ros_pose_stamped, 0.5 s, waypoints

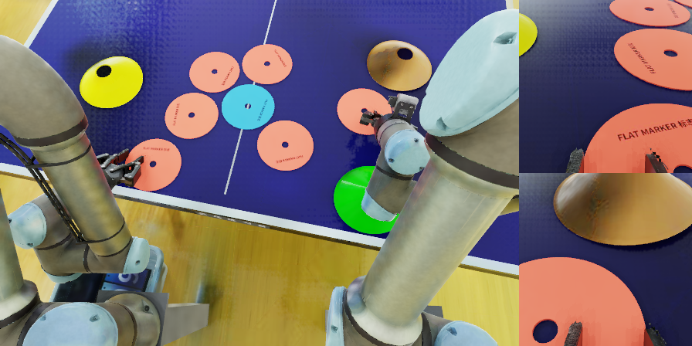R 553 -305 14, 70 -17 -69, -26 -96 -3, 45. L 411 369 10, 76 -29 -58, -33 -94 4, 45. Camera 79 -2 756, 37 4 -93, 4 -100 -2
right_pose: {position: {x: 0.5530, y: -0.3054, z: 0.0136}, orientation: {x: 0.911, y: -0.129, z: 0.391, w: 0.039}}
right_gripper: {position: 0.0453}
left_pose: {position: {x: 0.4112, y: 0.3685, z: 0.0101}, orientation: {x: 0.877, y: -0.140, z: 0.450, w: 0.093}}
left_gripper: {position: 0.0451}

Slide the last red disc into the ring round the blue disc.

right_pose: {position: {x: 0.5687, y: -0.2786, z: 0.0107}, orientation: {x: 0.915, y: -0.105, z: 0.387, w: 0.030}}
right_gripper: {position: 0.0449}
left_pose: {position: {x: 0.4045, y: 0.3310, z: 0.0097}, orientation: {x: 0.865, y: -0.197, z: 0.445, w: 0.122}}
left_gripper: {position: 0.0452}
